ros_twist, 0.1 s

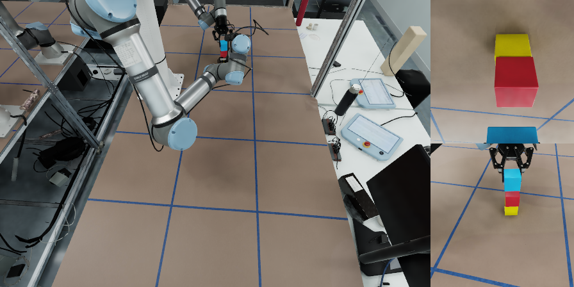R 437 -80 262, -13 63 -76, 98 20 0, 87. L 390 266 162, 16 -75 -64, 98 21 0, 51. Camera 431 -1132 1012, -4 57 -82, 100 7 -1

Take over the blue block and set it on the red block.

right_twist: {linear: {x: 0.000, y: 0.000, z: 0.000}, angular: {x: 0.00, y: 0.00, z: 0.00}}
right_gripper: {position: 0.088}
left_twist: {linear: {x: 0.005, y: 0.048, z: -0.058}, angular: {x: 0.00, y: 0.00, z: 0.00}}
left_gripper: {position: 0.011}
